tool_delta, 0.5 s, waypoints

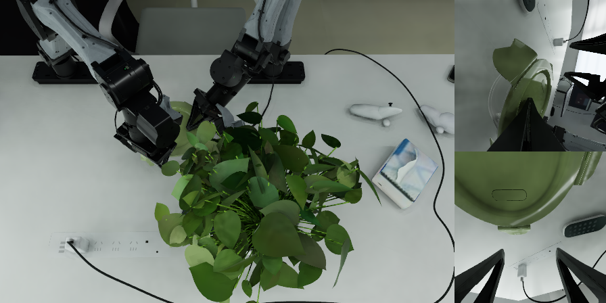R -178 715 356, -3 99 -13, 83 -5 -56, 79. L -88 751 460, -67 56 -48, -49 -83 -28, 0. Camera 834, 1 89 46, 100 -1 0

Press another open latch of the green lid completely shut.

R503488502508501498501 L496470500511499498500
